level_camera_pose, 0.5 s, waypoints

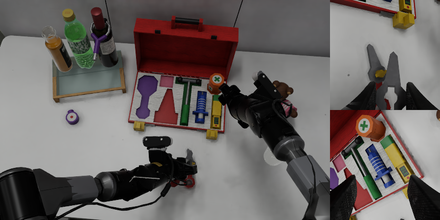R 179 785 388, -11 82 56, 67 48 -57, 53. L 50 867 247, 53 74 40, 84 -51 -17, 30. Camera 954, 0 91 42, 100 0 0
R545696347489582556567548443053 L513717312553574540584449483030

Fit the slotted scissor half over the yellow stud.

R538686319457573553513563423051 L525703311578562508557425533000
